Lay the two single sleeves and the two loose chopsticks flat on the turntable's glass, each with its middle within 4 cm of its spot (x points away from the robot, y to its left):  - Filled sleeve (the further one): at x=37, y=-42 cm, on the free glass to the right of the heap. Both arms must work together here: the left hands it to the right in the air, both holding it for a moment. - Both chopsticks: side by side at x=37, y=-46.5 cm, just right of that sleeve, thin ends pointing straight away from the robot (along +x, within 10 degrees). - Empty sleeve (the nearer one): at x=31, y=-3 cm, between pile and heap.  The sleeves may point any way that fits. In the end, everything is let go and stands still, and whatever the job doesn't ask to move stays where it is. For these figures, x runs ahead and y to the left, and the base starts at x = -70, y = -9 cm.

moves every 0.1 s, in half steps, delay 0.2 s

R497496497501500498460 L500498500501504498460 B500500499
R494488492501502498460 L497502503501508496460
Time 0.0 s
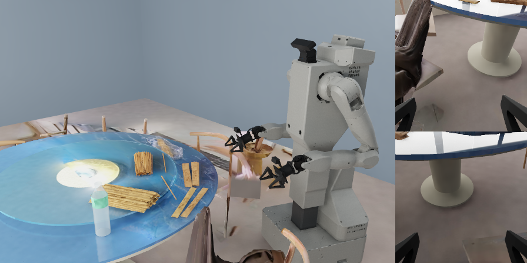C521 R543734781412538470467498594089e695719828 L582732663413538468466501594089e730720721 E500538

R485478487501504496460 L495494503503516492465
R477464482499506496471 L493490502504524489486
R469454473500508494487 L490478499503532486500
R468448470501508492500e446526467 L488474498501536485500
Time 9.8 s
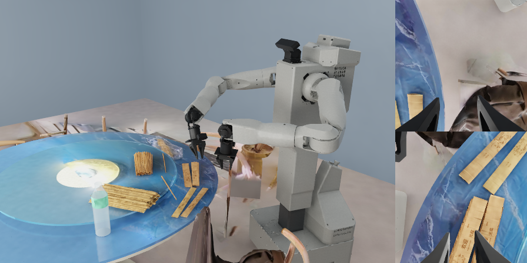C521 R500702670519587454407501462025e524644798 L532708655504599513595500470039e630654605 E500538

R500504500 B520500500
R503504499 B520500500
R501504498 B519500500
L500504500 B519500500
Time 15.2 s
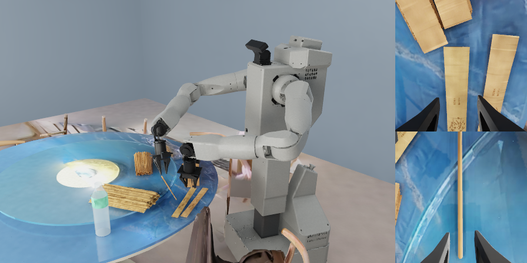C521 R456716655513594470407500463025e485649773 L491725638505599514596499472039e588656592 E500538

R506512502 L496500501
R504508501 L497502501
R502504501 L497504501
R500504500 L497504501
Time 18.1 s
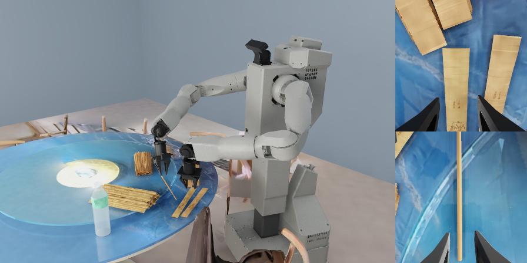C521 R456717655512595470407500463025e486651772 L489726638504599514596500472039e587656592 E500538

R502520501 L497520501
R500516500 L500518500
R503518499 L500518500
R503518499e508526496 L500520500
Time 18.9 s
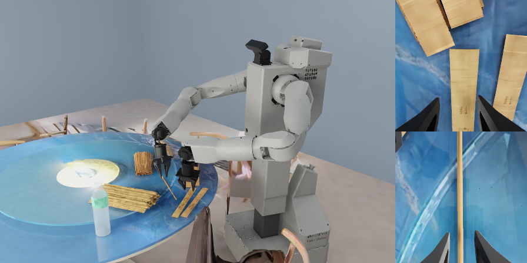C521 R456721655512595470407500463025e487655772 L488729638504599514596500472039e586657593 E500538

R500518500 L504520499
R500518500 L503520499
R501520498 L503520499
R501518498 L503520499
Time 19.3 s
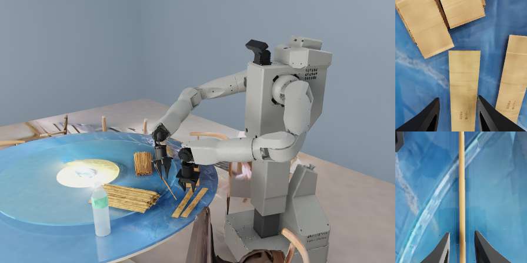C521 R457723655513595470407501464025e487656772 L488731638504599514596500472039e586658593 E500538

R501518498 L504520501
R500518500 L503520499
R498518499 L503520499
R500500500 L500500500
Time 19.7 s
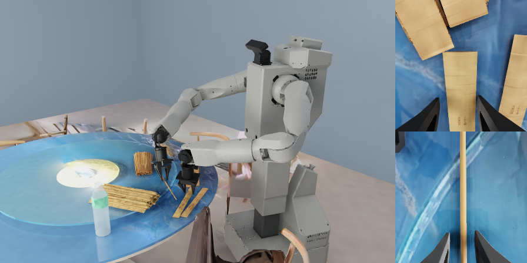C521 R457725655513595470407501464025e487657772 L488733638504599514596500472039e586659593 E500538

R500500500500500500500 L500500500
hold
R498504499 L503506499
R497510501 L502512501
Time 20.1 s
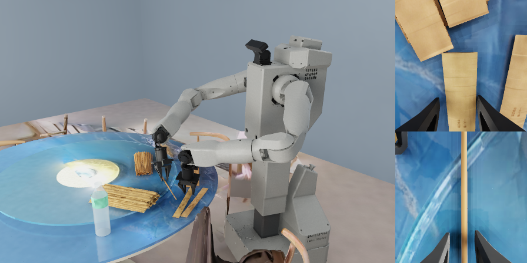C521 R457725655513594470407502463026e487657771 L488733638504599514596500471039e586659593 E500538

R497516501 L502516501
R500514500 L502514501
R500512500500500500475 L501512498500500500460
R499512502500500500475 L500512500500500500460
R497512501499500502488 L503512499500500500470
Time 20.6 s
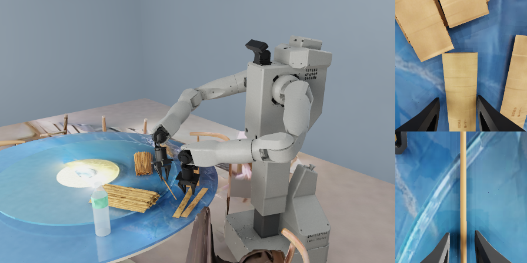C521 R457725655514594470407502463019e488657771 L488733638504599515596500471035e585659594 E500538

R496512501 L505512497500500500470
R497512501 L505512497500500500470
R497512501 L504512499
R497512501 L503512499
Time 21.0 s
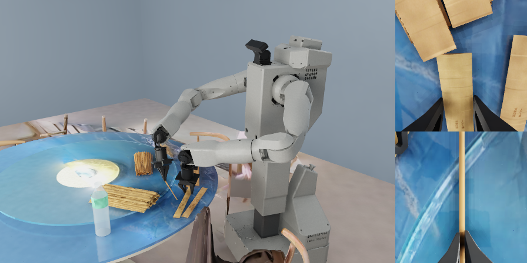C521 R457725655515594470407503463005e487657772 L487733639504599515596501471031e585659594 E500538

R497512501 L503510499
R497512501 L503510499
R497512501 L504512499
R497512501 L503510499
R497512501 L503510499
R497512501 L504510499
R497512501 L502510501
R497502501 L503500499
R497492503 L503490497
R492468510501506503496 L502466494501498498490
R492446516500510500496 L496440492501496498490
R478434533499516502496 L489414496506488500490
R466428544499522502496 L479398495510480501490
R465448554499524502496 L480406502513474500490
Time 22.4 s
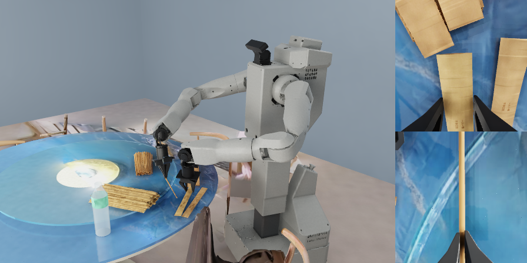C521 R457719658512595470405502469005e486655776 L488726639505598516597499474031e585657593 E500538

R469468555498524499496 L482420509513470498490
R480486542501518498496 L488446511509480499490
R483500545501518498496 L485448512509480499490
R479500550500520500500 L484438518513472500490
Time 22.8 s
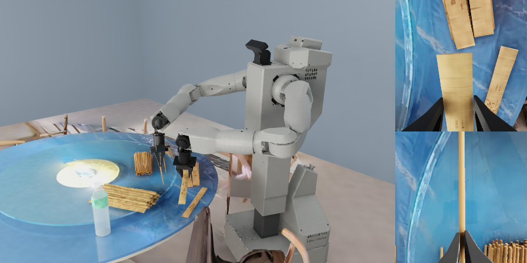C521 R449709667505595468401500485000e484651786 L483709640502597525600500492031e585653591 E500538

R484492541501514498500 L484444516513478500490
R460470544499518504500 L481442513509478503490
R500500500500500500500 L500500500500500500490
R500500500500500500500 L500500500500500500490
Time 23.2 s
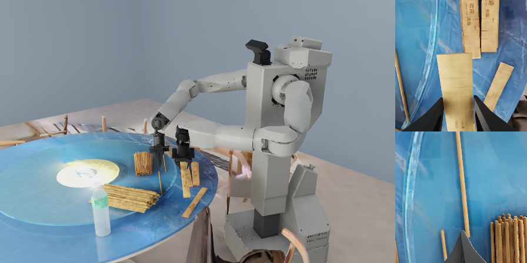C521 R448713674503595469400501495000e483647792 L481701643498595532600500507031e585652591 E500538

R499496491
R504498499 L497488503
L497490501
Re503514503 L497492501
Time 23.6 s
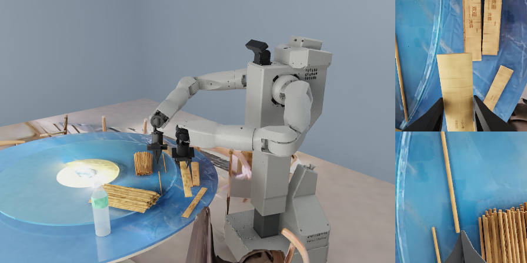C521 R446712675500595468400499497000e482643793 L481701643498595532600499508031e584651591 E500538

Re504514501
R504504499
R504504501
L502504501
